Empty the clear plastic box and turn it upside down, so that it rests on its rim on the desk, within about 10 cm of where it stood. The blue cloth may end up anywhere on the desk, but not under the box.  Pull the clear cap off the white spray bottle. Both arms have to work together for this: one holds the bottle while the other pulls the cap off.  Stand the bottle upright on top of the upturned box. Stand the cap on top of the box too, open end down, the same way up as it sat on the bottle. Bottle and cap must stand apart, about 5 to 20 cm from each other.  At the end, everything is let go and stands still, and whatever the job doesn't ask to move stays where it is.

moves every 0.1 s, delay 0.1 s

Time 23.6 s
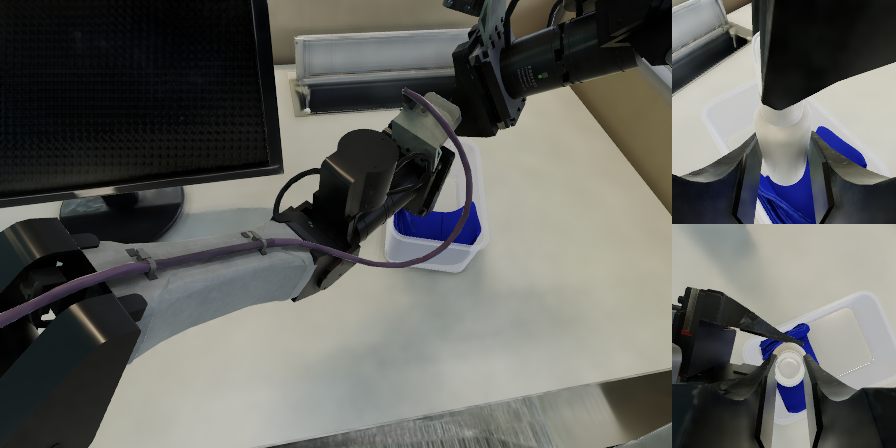C555 R538581346434566536550502587021 L542598344569504572572500431036

L500497500
L500497500
L500497500
L500497500
L500497500
L500497500
L500497500
L500497500
L500497500
L499497500
L499497500
L499497500
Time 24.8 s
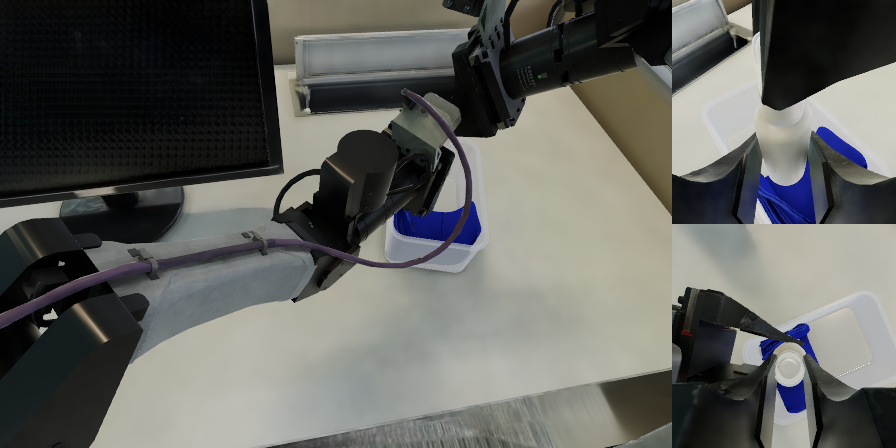C555 R538582346434566536550502587021 L542598344569504572573500431036

R500501500500500500526 L499498500
R500501500500500500526 L500498500
R500501500500500500523 L500498500
L499502500
L499503500
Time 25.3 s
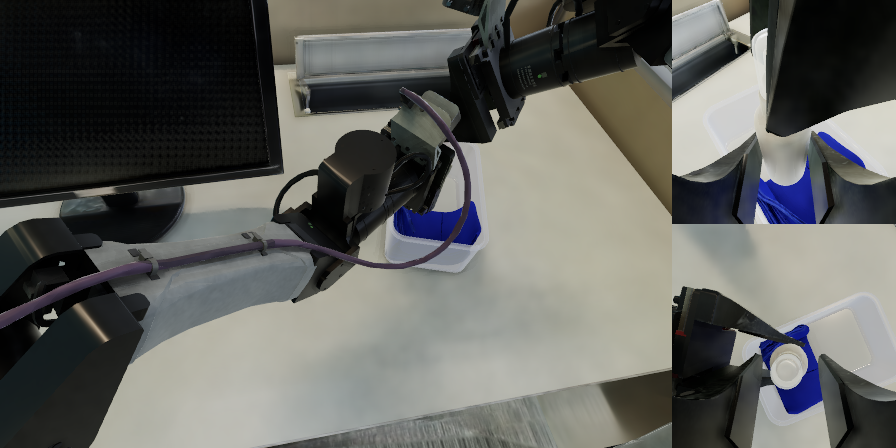C555 R537581346434565536550502587045 L542596345569501573573500431036

L499504500
L500504499
R504498497 L500504499
R507494495 L500504499
R516486489 L499503500
R524478484 L499503500
R524476482 L499503500
R519477480 L500503499
R510483480 L496499495
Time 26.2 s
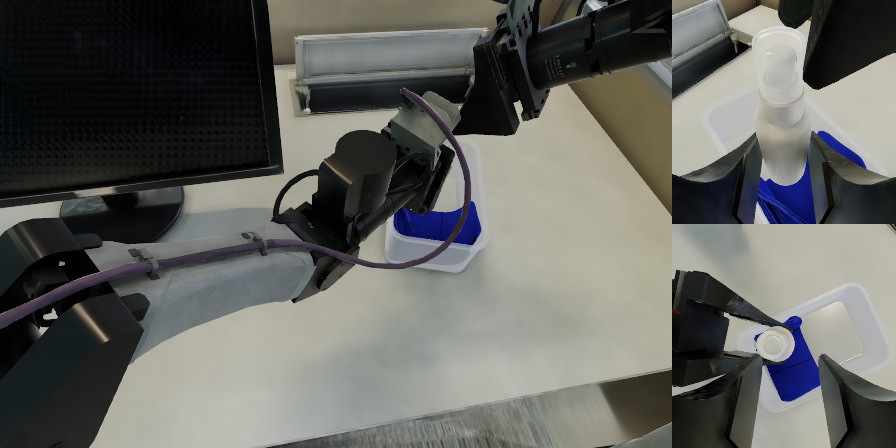C555 R543578346434565538551502586046 L542597345569502573573500431036

R505487481 L491495491
R503493484497501499500 L481490481
R502497486495505499500 L473475474
R502498487495506499500 L477459478504500496490
R502503487491510498500 L478451479507500493490
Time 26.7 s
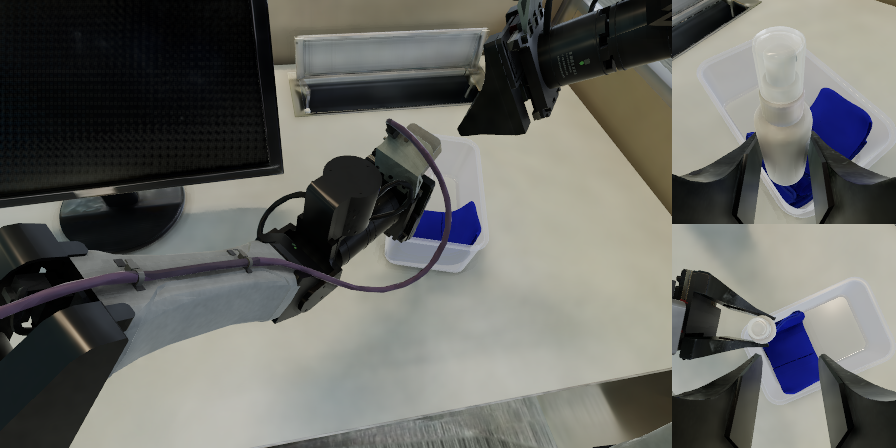C555 R545577345434566537551504586046 L536606338568513572573500431036

R503509488489513497500 L476458477507500492490
R502513488488514497500 L472471473506500494490
R502516489487516497500 L471474473506500494490
R503516492487517497500 L471469473508500492490
R503514494488517497500 L473465475509500491490
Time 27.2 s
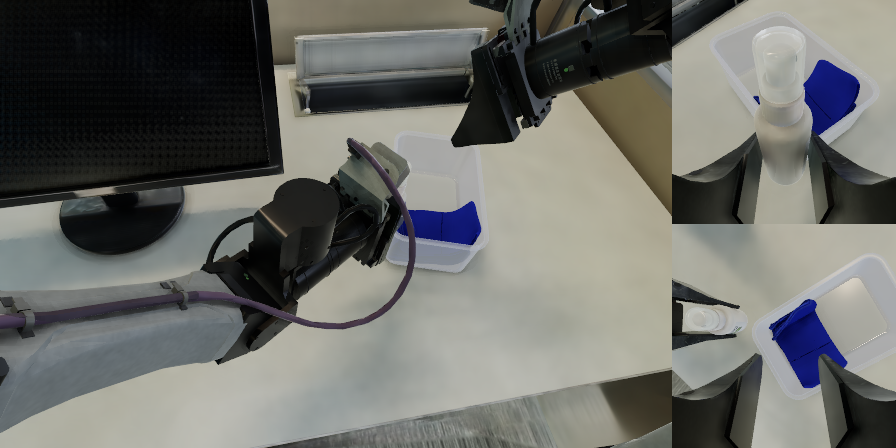C555 R544581343438570536560513579046 L526605328568515572573500431036

R503516496488518497500 L473463475510500491490
R502521496487519496500 L473463475510501490490
R503521497488517496500 L476466478509501491490
R502525498486519496500 L481467483509501491490
R503529499485522496500 L486468488508501492490
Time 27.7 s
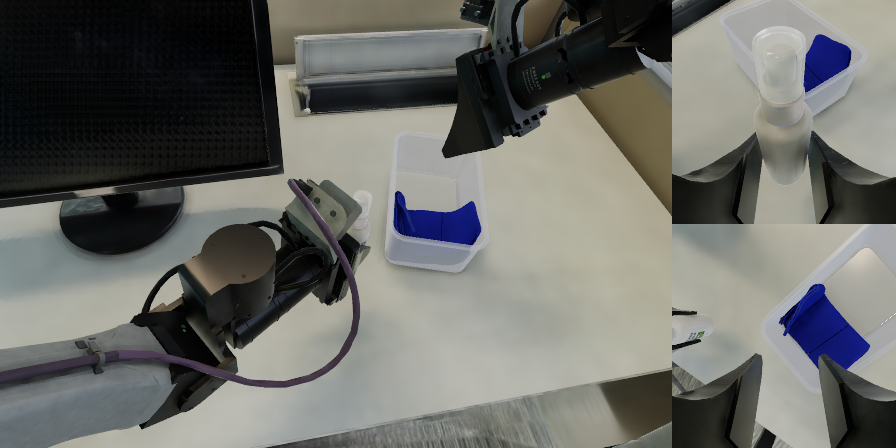C555 R543585341446576536573521565046 L514605316568514572573500431036

R502534498483524496500 L491470493508501492490
R502535497482525496500 L496470497507501493490
R502533498482526495500 L499471500507501493490
R502532498483526495500 L500472501507501493490
R502533497483526495500 L500473501507501493490
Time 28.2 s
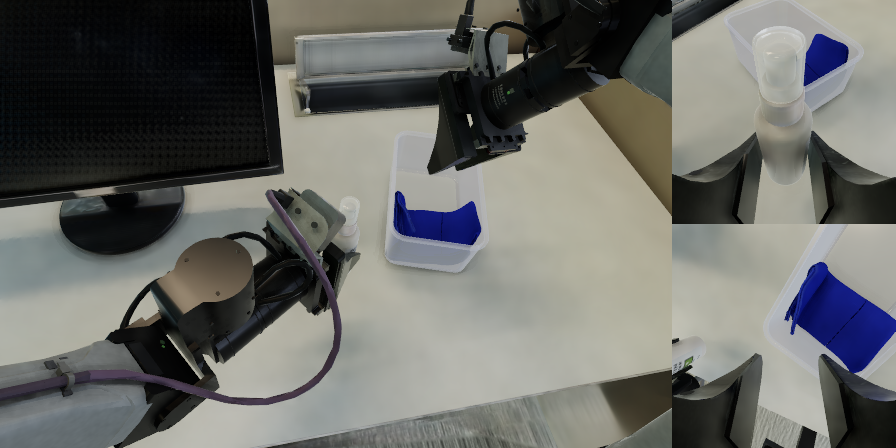C555 R542595341456584533586530541046 L510604313568511572573500431036

R502532495484525495500 L500473501507501493490
R504525496488520495500 L500476500506501494490
R504522495489518495500 L500483500504501496490
R504520496490516495500 L500492500
R504520495490515495500
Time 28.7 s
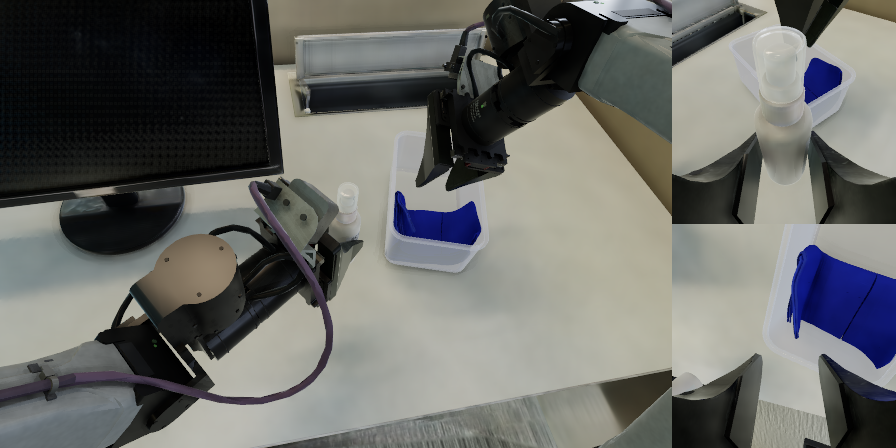C555 R541604340465590528594532513046 L510596313569503572572500431036

R504520495491513495500 L500503500
R504516494493511495500 L500503500
R505515494493510495500 L500504500
R504516494493510495500 L500504500
R505518494492510495500 L500503500
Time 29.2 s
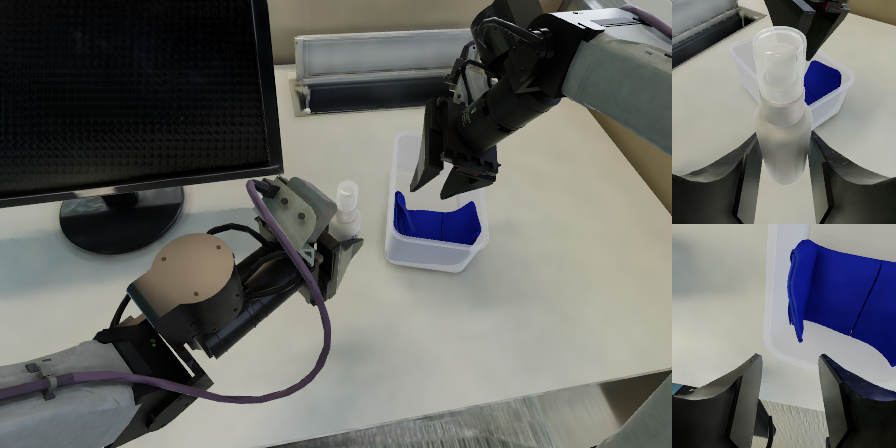C555 R540607340468591525595533500046 L510596313570502572572500430036

R505517494493509495500 L500503500
R505514494494507495500 L500503500
R505511494495505495500 L500503500
R505509494496503495500 L500503500
R506508494497503495500 L500503500
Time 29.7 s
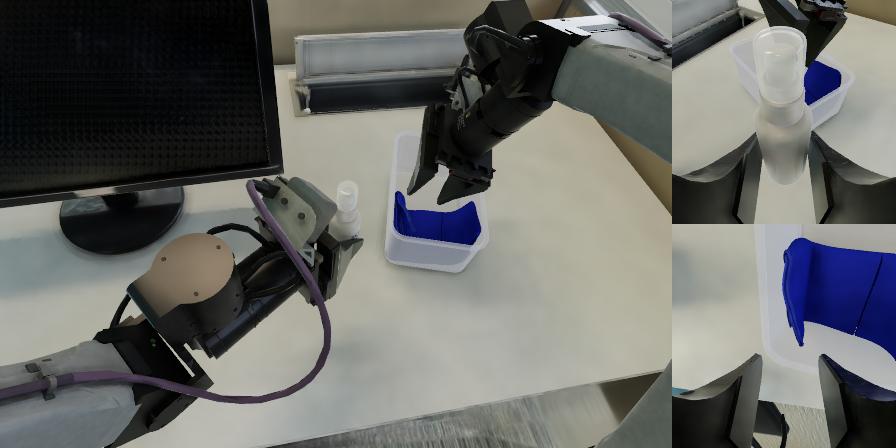C555 R539610340470593523594532492046 L510596313570502572572500430036

R506507494497502495500 L500503500
R506507494497502495500 L500503500
R505507494497502496500 L500503500
R505506494497501497500 L500503500
R503504494497501498500 L500503500
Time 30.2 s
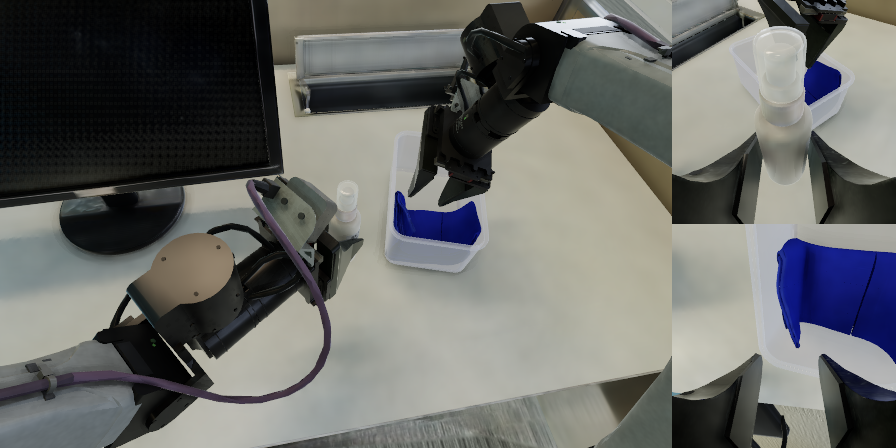C555 R540611340474594523595529490046 L510596313570502572572500430036

R502502496 L500503500
R501501496 L500503500
R500501497 L500503500
R500501497 L500503500
R500500497 L500502500
R500500498
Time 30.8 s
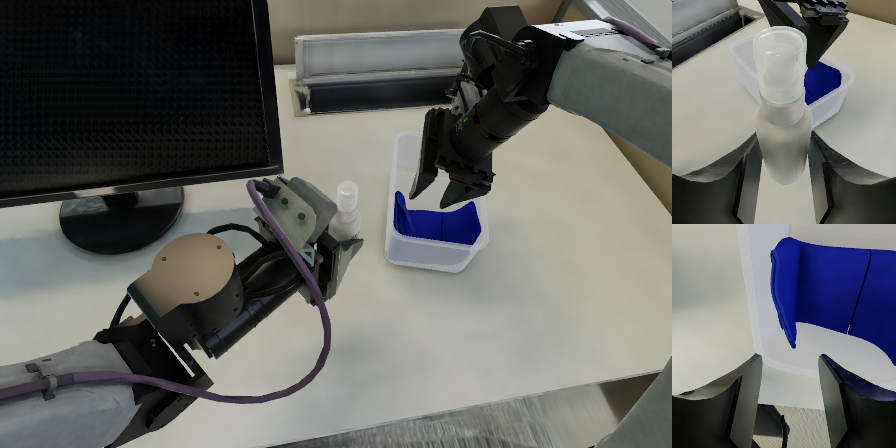C555 R541612340475594523595528489046 L510596313570502572572500430036

hold
hold
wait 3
R499507500
R498514500
R495526500
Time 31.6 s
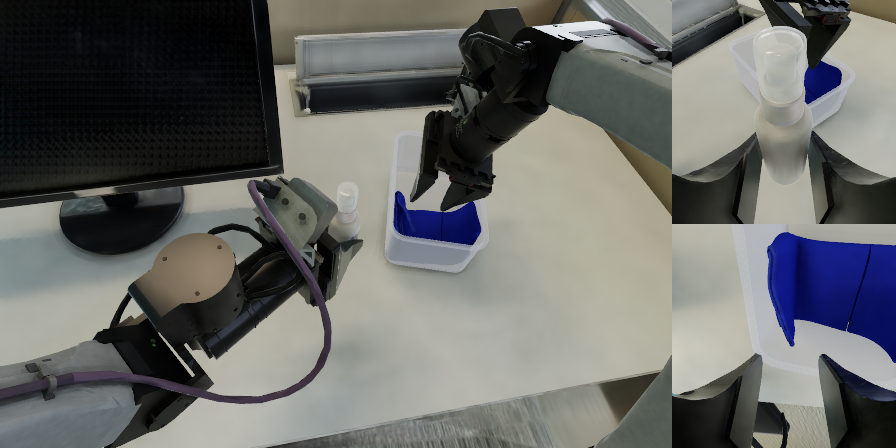C555 R541613338476595520596527489046 L510596313570503572572500430036

R493532504
R491536510505500501500
R490537513506501501500
R491530516507501502500
R492523517508501502500
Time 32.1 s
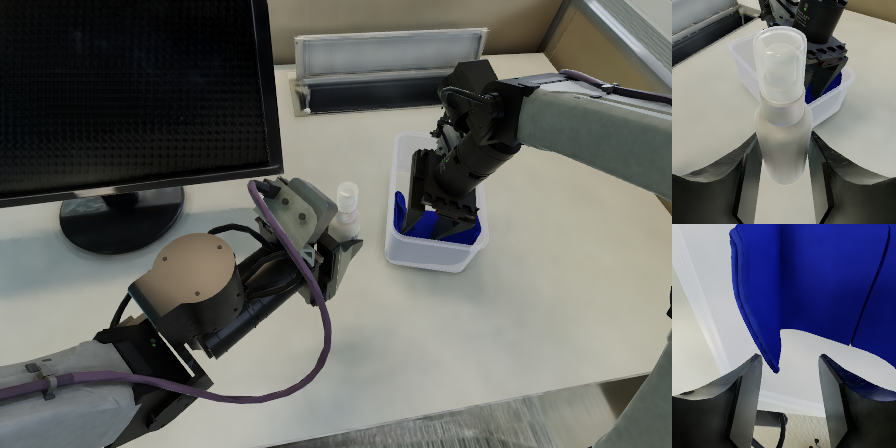C555 R540626334477596514596525488046 L510596313570503572572500430036

R494513518508501501500
R498510516507501500500
R500509515506501500500
R501508513505501499500
R502508512505501499500
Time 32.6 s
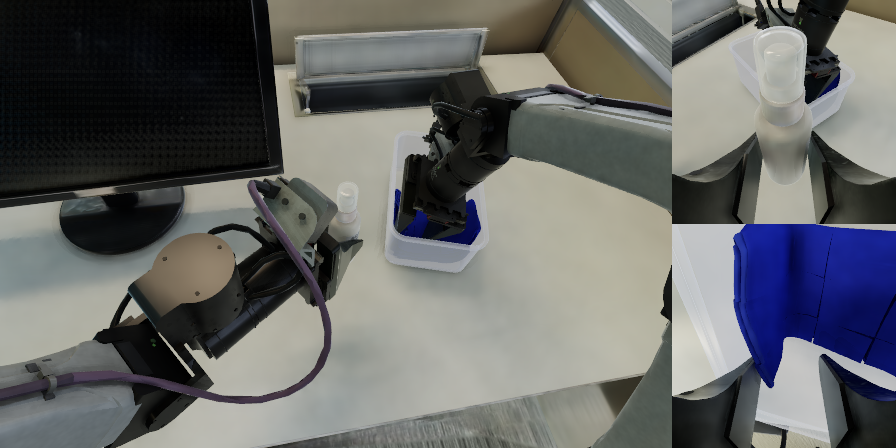C555 R537630335474595517595528489046 L510596313570503572572500430036

R502508511504502499500
R502508510504501499500
R503506508503501499500
R503506505502501498460
R503505503501501498460
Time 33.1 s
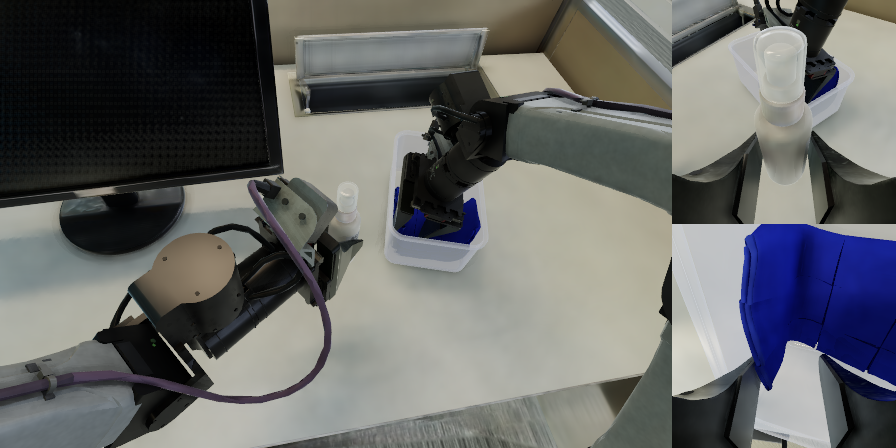C555 R537631337474594520595529489046 L510596313570503572572500430036

R507506500500501496470
R509507500499501495478
R509507500499500495478
R509508500499500495478
R511499499499500495490
R512491499499500495490
R515469499500500495490
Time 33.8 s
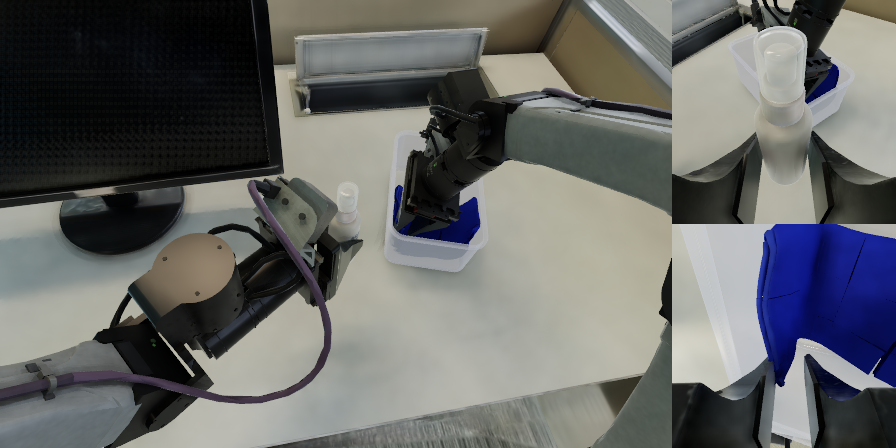C555 R535630338471593522594532489022 L510596313570503572572500430036

R518448499500500495490
R515427498504501494490
R511413496508500493490
R507429489506499495490
R503421486510500494490
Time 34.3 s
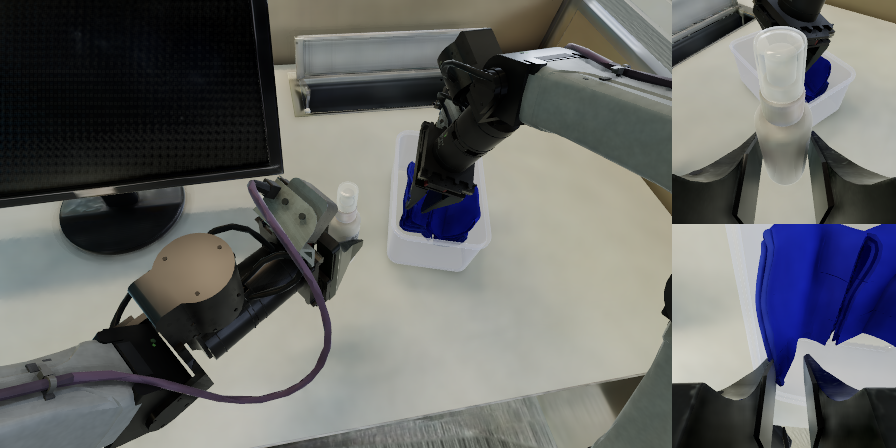C555 R539618342480594526596524487021 L510596313570503572572500430036

R499414485513500493490
R498425486511499495490
R499416487514501495490
R502412485515503493490
R503425485512503495490
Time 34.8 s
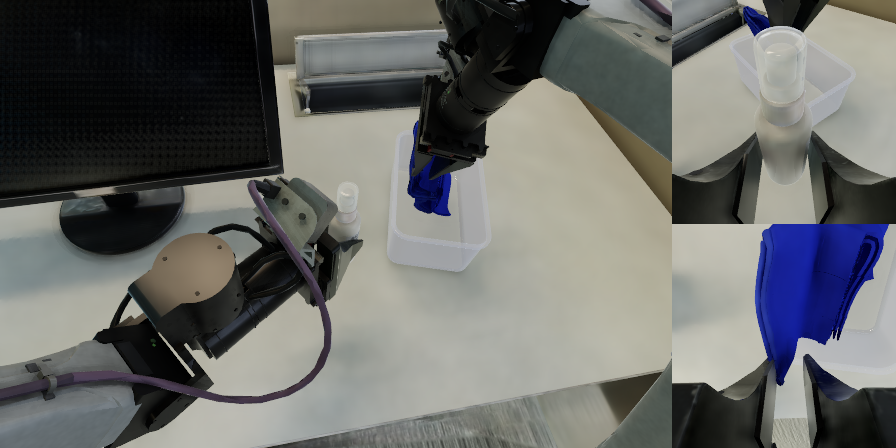C555 R537601343487592536598517491021 L510596313570503572572500430036

R503426473513500496490
R508431460512499496490
R510439462510499497490
R509444456512497502490
R512457450510495505490
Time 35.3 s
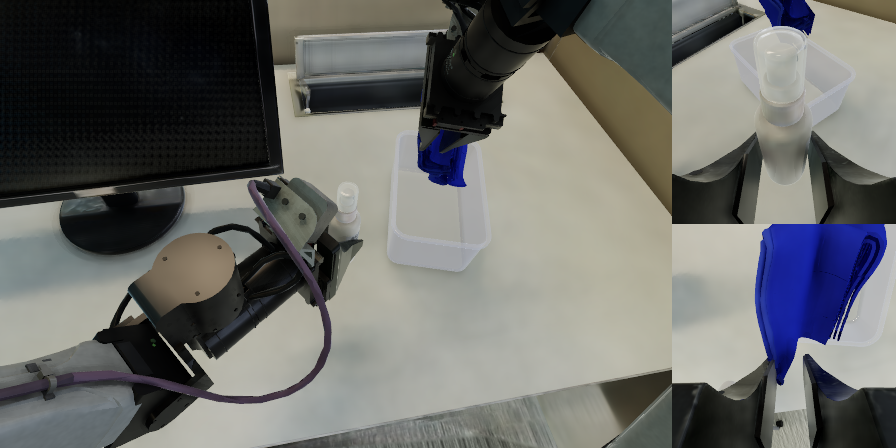C555 R535584339496588547599509493021 L510596313570503572572500430036

R513468442508493507490
R506470458509493507490
R500471462510492509490
R497474460510490510490
R499478451509488511490
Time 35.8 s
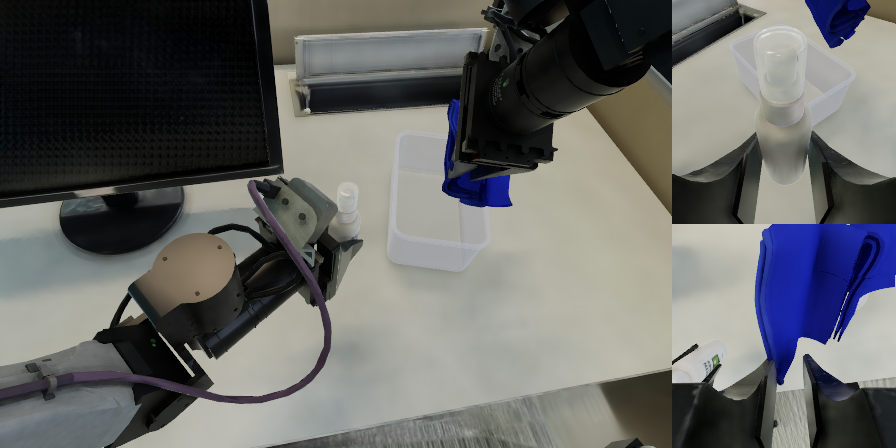C555 R540579322493586551599510497020 L510596313570503572572500430036

R498474461509490511490
R498472461510489512490
R497476459509488511490
R498481450508486511490
R498478459508488510490
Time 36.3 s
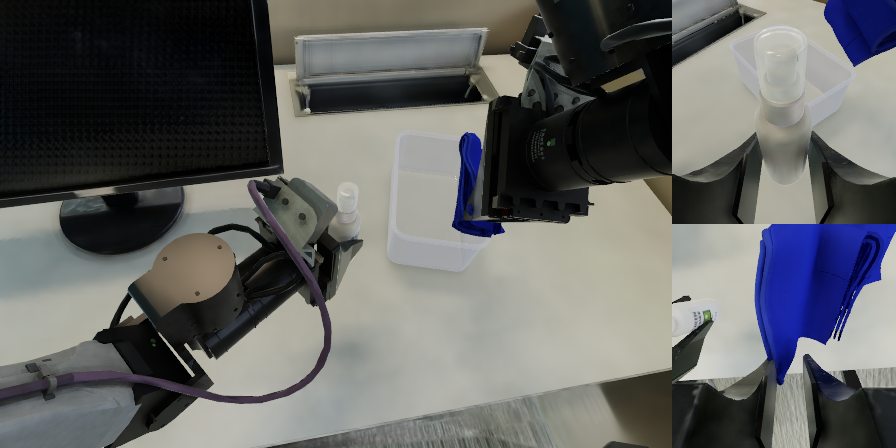C555 R542579308484583553599515504020 L510596313570503572572500430036

R498484461508489511490
R499495460507489510490
R500504454506488510490
R498509463507490510490
R496513476508492511490
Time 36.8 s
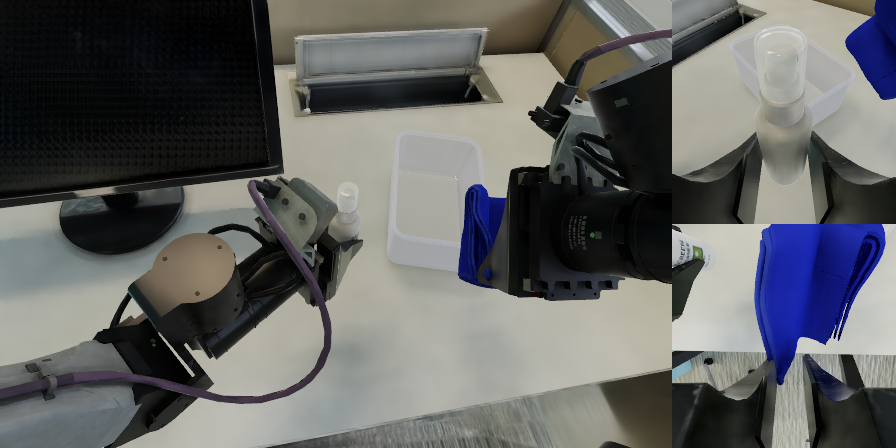C555 R544583295477582553597519513020 L510596313570503572572500430036

R494520485507494510490
R492508492507495510490
R489507496508496511490
R488509500508496511490
R490519499507497511490
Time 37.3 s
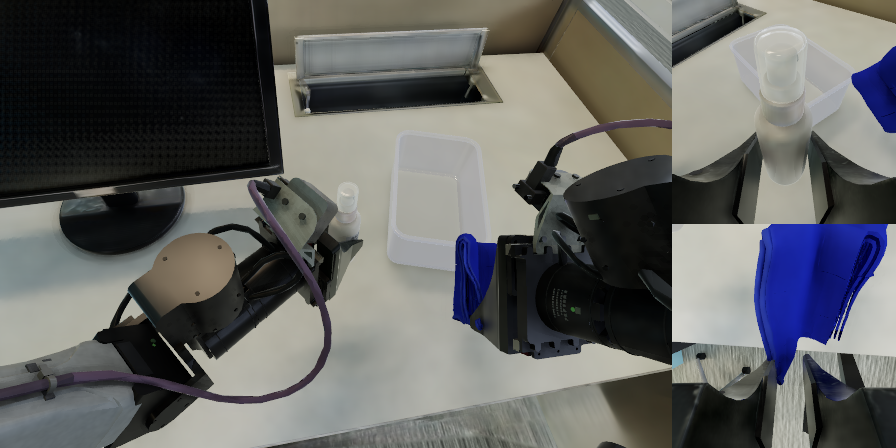C555 R545598288473581552596520518020 L510596313570503572572500430036

R490508500507497510490
R488506501508497511490
R485508503509497512490
R486512502508497511490
R484514501507497510490
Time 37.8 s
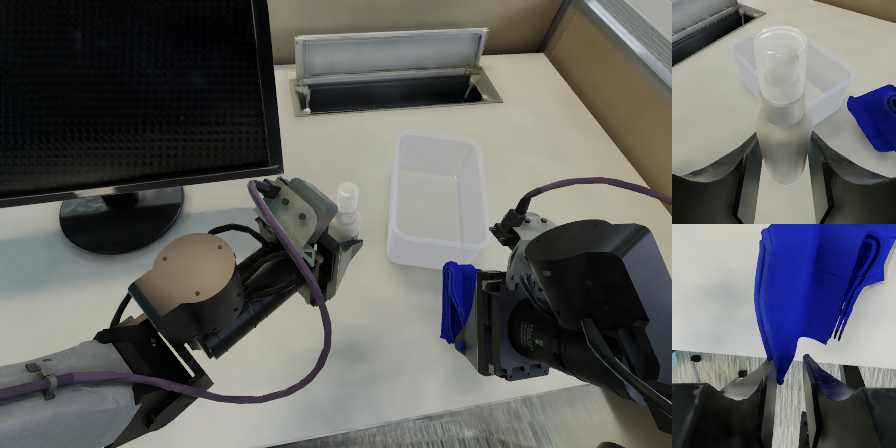C555 R546613287473581552596520519020 L510596313570503572572500430036

R481508504508497510490
R481503504508498510490
R482500504507499509490
R483500501505500507490
R483499501505500507490
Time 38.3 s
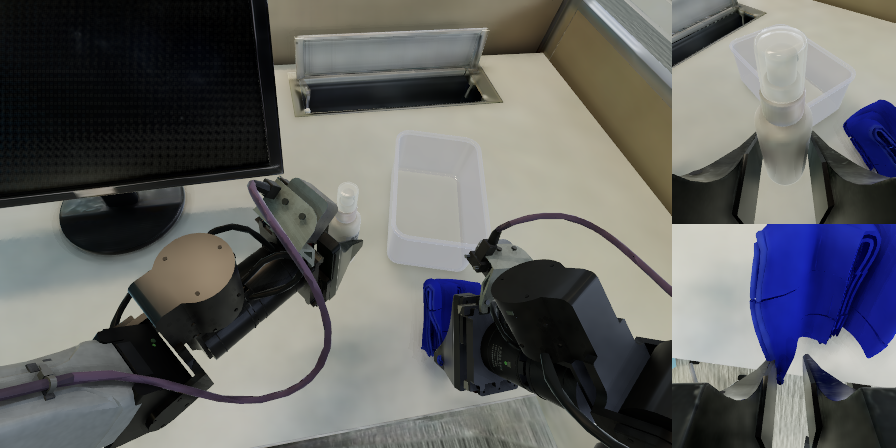C555 R542623286469579553595522522020 L510596313570503572572500430036

R484497501504500507490
R488496500503500507490
R488495499502500506490
R489496497501499506490
R489498496501499505490
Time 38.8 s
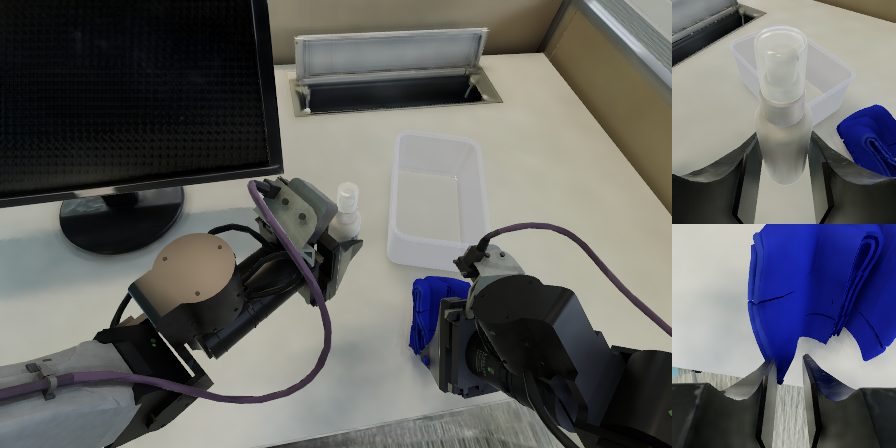C555 R538625287468576557595524522020 L510596313570503572572500430036

R489499496500499505490
R489500495499499504490
R492499494499499504490
R494498493498499504490
R497498493498498504490
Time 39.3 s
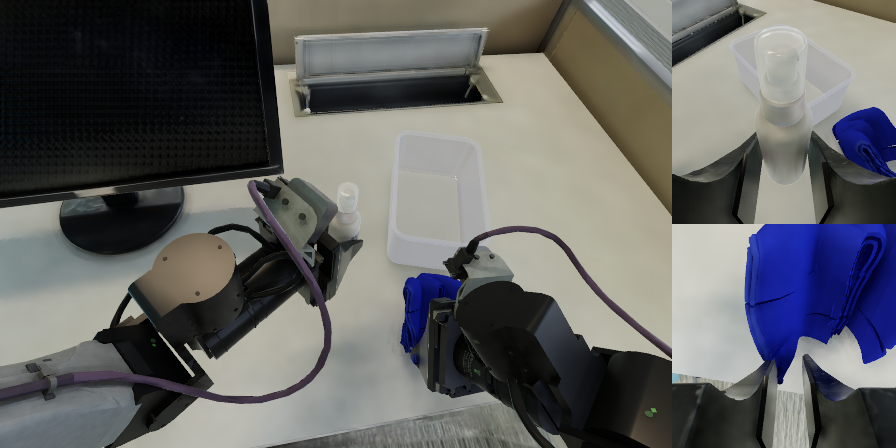C555 R536625287468574558595524522019 L510596313570503572572500430036

R497498493498498504490
R497498493498498504490
R498498492498498503490
R498500492497498502490
R499500493498498502490
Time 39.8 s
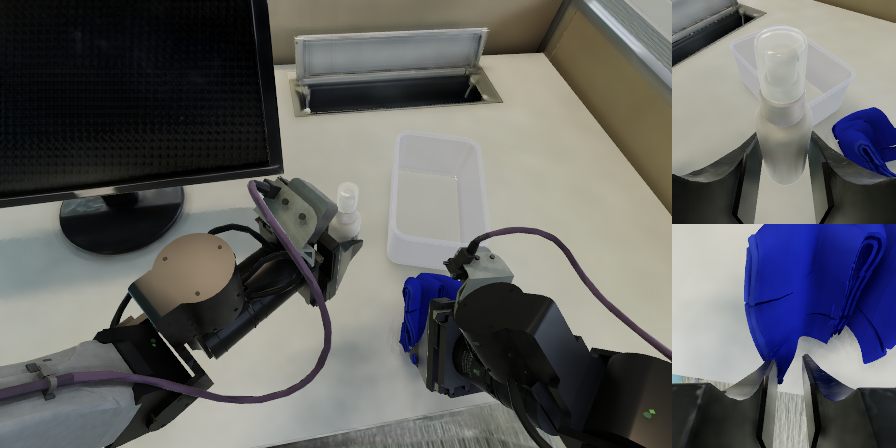C555 R535626288467574559594525521019 L510596313570503572572500430036

R499500493498498501490
R499500494498498501490
R500500495
R501500497
R501500497
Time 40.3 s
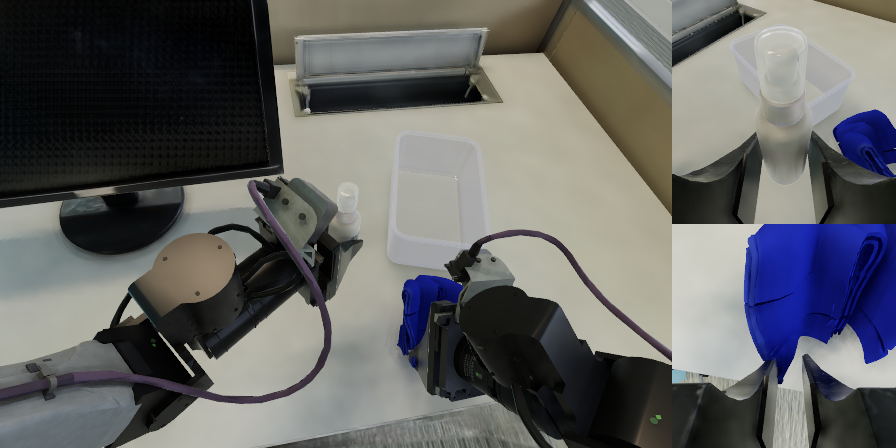C555 R535625287465574558594527522019 L510596313570503572572500430036

hold
hold
hold
hold
hold
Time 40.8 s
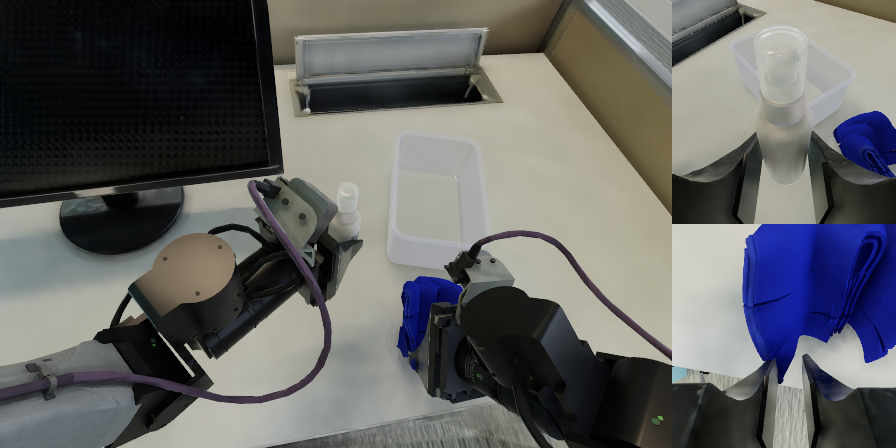C555 R535626286465574557594527523019 L510596313570503572572500430036

hold
R500499501
R499498501500500500540
R499498502500500500540
R499498503501500500536
R497494507503501501506
R497494508504501502500
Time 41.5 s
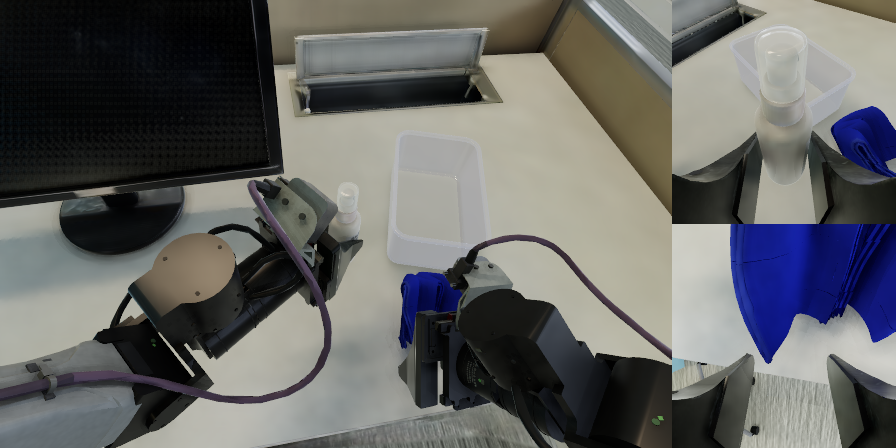C555 R536627284465577553594526523060 L510596313570503572572500430036

R497494508504501502500
R496494508504501502500
R496494507504501502500
R498487505504501502500
R500480502503501501500
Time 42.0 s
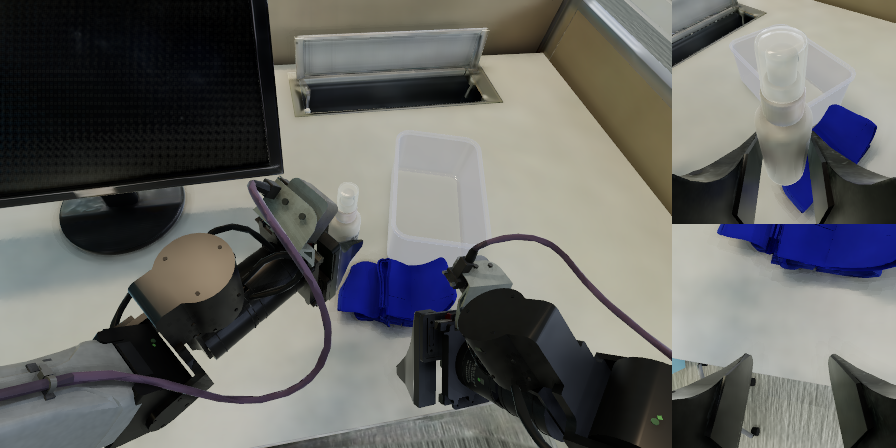C555 R535627284465577554594527523061 L510596313570503572572500430036

R506463502504502500500
R514451500503503498500
R524464510504506494485
R531484521504509490485
R537503528503510486491
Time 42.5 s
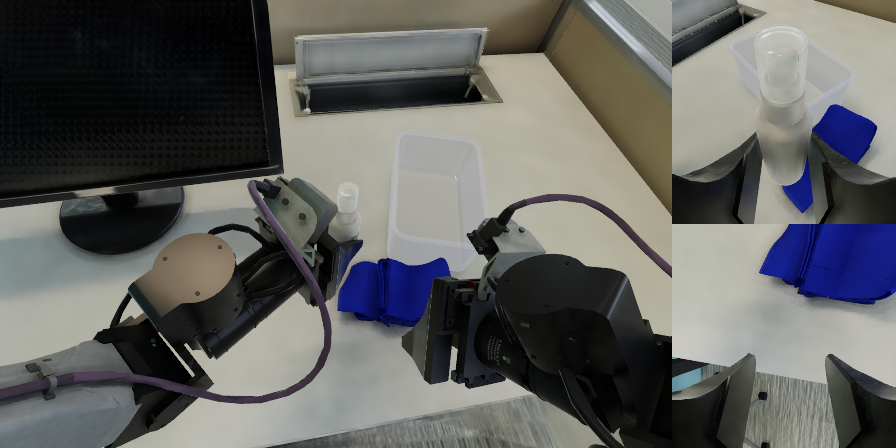C555 R535610289463569562593531521052 L510596313570503572572500430036

R535506532504509486500
R529501536506507488500
R525496540509506490500
R521491544511505491500
R520487547513505492500
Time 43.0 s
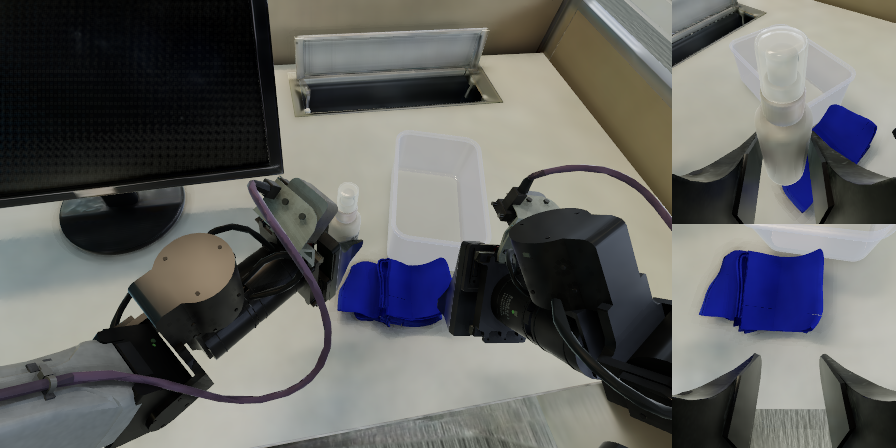C555 R547613301483572567598517508047 L510596313570503572572500430036

R520486548513506493500
R521486548513506493500
R521485548513506493500
R521484548513506493500
R514486535511504495500
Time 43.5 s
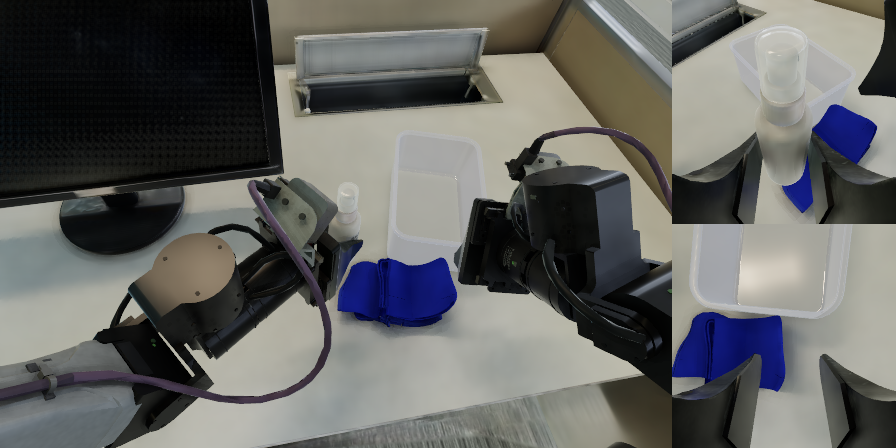C555 R554612316494567574600509500047 L510596313570503572572500430036

R514486532511503495500
R513487530510503495500
R516488531509504495500
R514489528508504495500
R512488524508503496500
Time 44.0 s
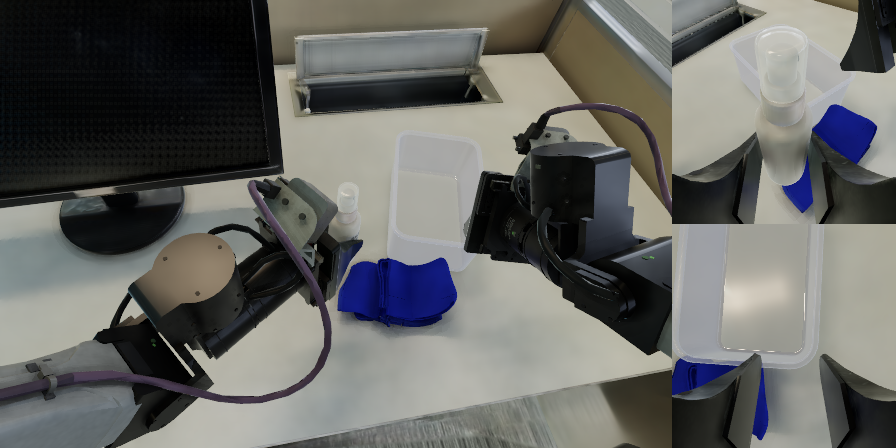C555 R560610328502560580600504494047 L510596313570503572572500430036

R509489520507502496500
R509490518506502497500
R508491516505502497500
R508491515505502497500
R508492514505502497500
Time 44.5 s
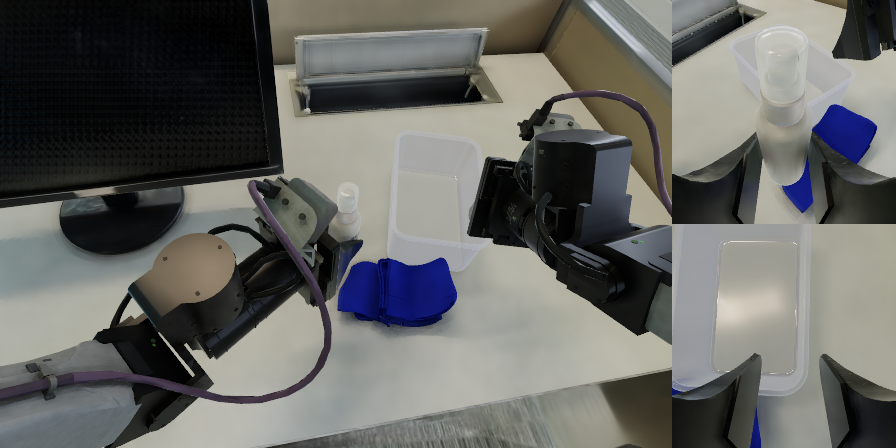C555 R562609333505556583600502492047 L510596313570503572572500430036

R508493514505502497500
R508493512504502497500
R506493510504501498500
R505492508503501498500
R504493506503501498500
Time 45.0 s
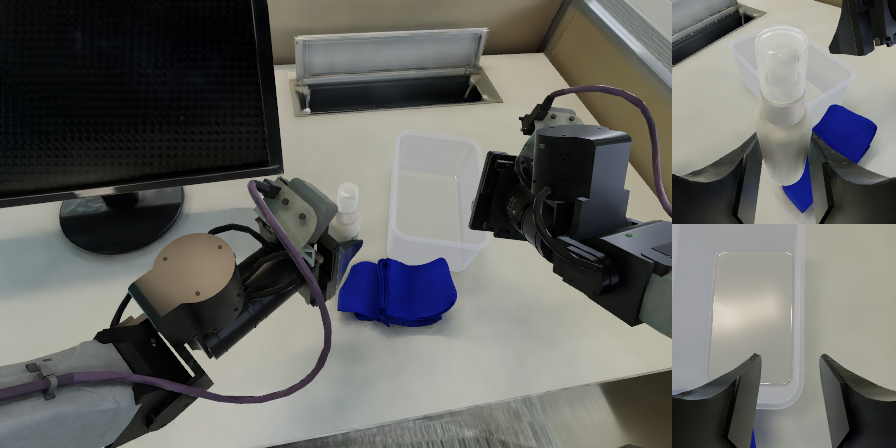C555 R564609336507554584600501491047 L510596313570503572572500430036

R503494506503501498500
R504495505502501498500
R503496504
R502497503
R501498502
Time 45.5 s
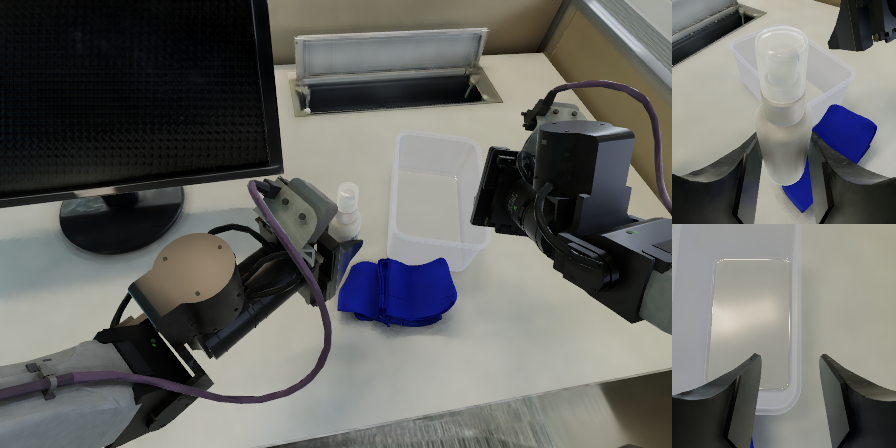C555 R564607337508553585600500490047 L510596313570503572572500430036

hold
hold
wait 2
R502504502
R505508505
R506519507
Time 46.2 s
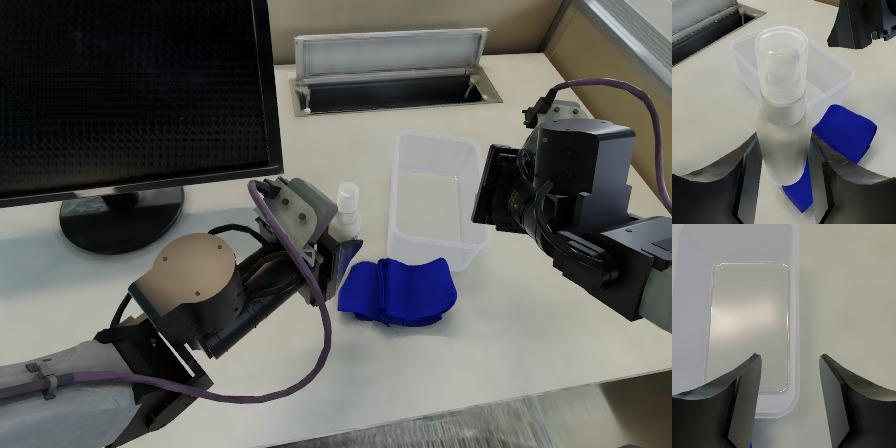C555 R565607338509552585599500489047 L510596313570503572572500430036

R504529507
R500537502
R497543497498497501500
R495535496499497501500
R494527497500497502500
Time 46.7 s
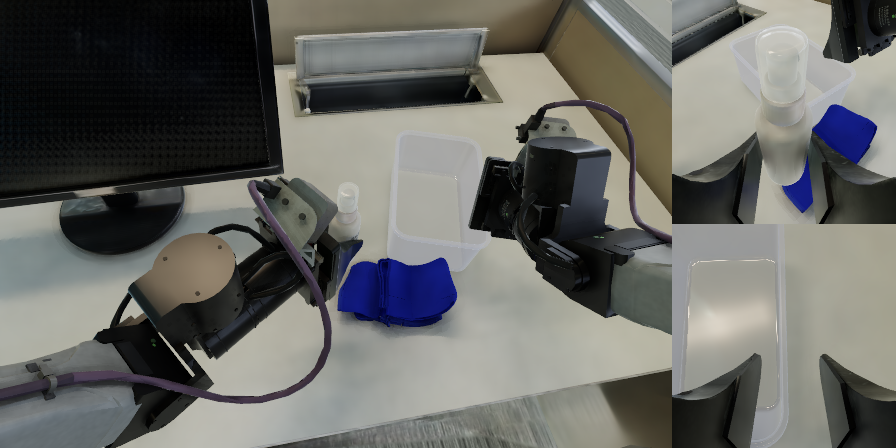C555 R568617341513552584599498486047 L510596313570503572572500430036

R494516497501497502500
R494511496500497502500
R495510494499497502500
R495512492498497501500
R495513491497497501500
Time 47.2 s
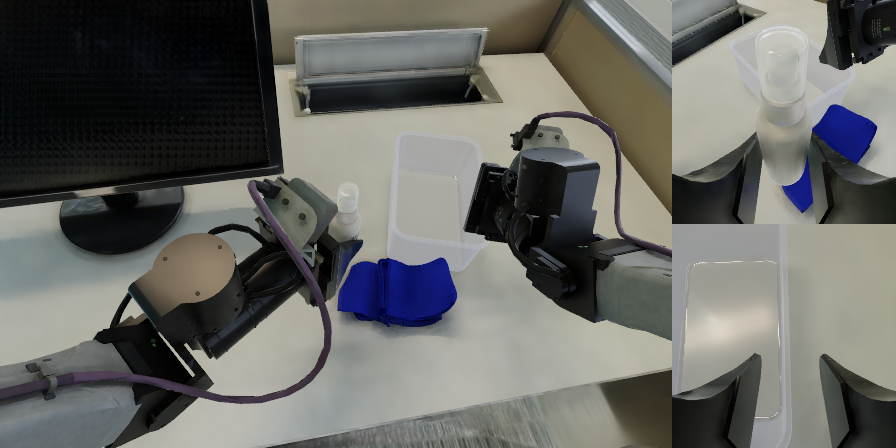C555 R568619342512550586599499486047 L510596313570503572572500430036

R496514491496497501500
R496512492497497501500
R496507495498498501500
R497504497499498501460
R498501499499499501460
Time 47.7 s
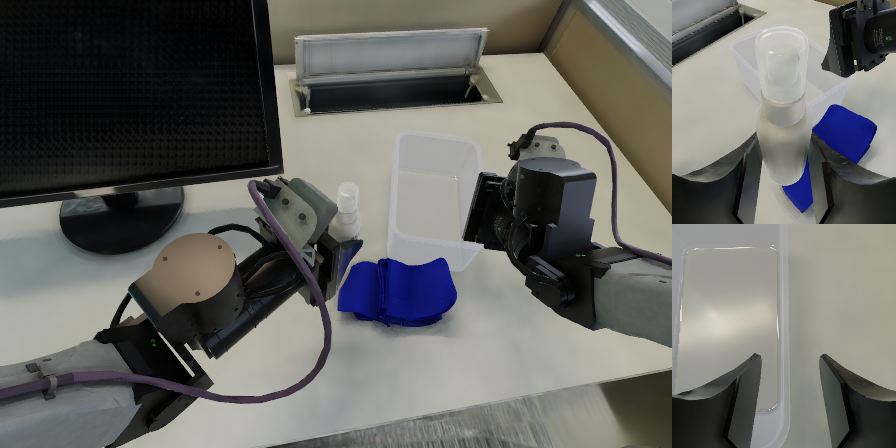C555 R568622340511552585599499488047 L510596313570503572572500430036

R499500500500500500470
R499500500500500500493
R501500499499500500493
R501501499499500500493
R501492499
R500483499
R503472502498502505493
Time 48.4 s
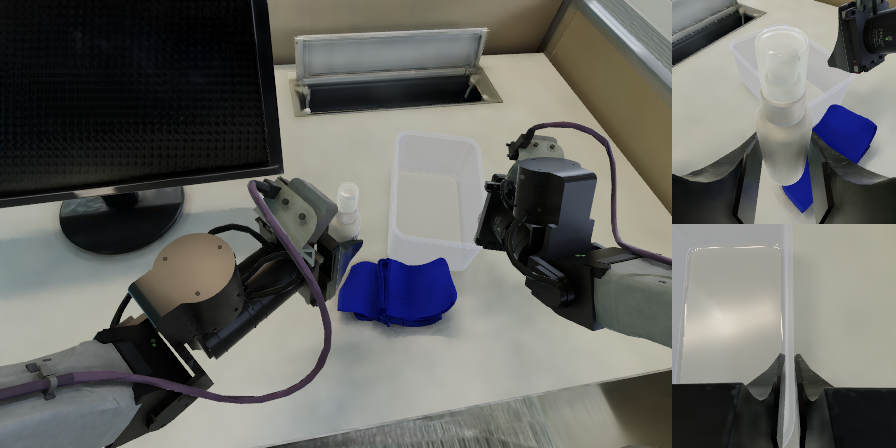C555 R567622340509552585599500489007 L510596313570503572572500430036

R505462505498503509494
R509466509497506516494
R510470513498508523494
R508475515498507527494
R504479515497506530494
